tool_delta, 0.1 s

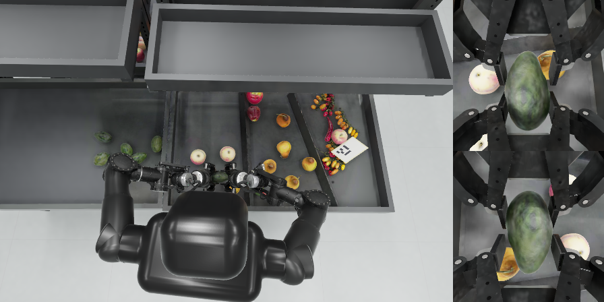R 3 1229 267, -50 83 23, 0 -27 96, 58. L -28 1237 269, 50 84 22, -1 25 -97, 52. Camera 1406, 2 95 31, 100 -2 0

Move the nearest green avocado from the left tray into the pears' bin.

R499500502500500500501 L500500500500500500459
